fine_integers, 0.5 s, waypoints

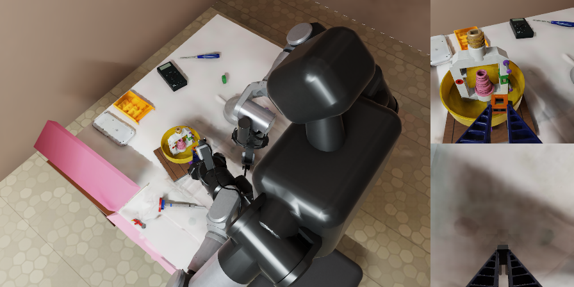R 262 -151 35, 3 -8 -100, 87 50 -1, 11. L 359 16 139, 85 -39 -35, -42 -91 0, 19. Camera -42 415 1153, 32 -39 -86, -78 -62 -1
26169,-15074,3457,15364,26574,-823,1114,35880,1587,13918,23367,-5097,16257,1860

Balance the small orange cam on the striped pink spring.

25998,-14764,2046,15402,26588,-858,0,38829,2064,13764,23978,-3962,16787,0
